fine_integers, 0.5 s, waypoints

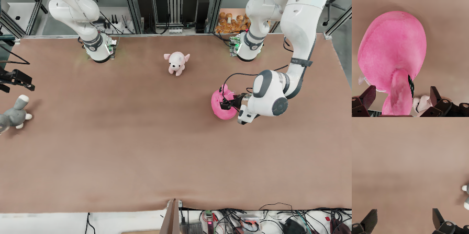R 552 -548 491, -4 -1 -100, 9 -100 1, 83. L 448 299 171, -48 -31 -82, 50 -87 4, 83. Camera 869 28 1056, -34 -1 -94, 0 100 -1
55207,-54784,49093,31271,1462,-592,8340,44775,29911,17054,27401,7119,-8465,8279

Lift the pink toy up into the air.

55208,-54782,49096,31271,1462,-591,8340,44808,29990,16943,27358,7179,-8545,4128
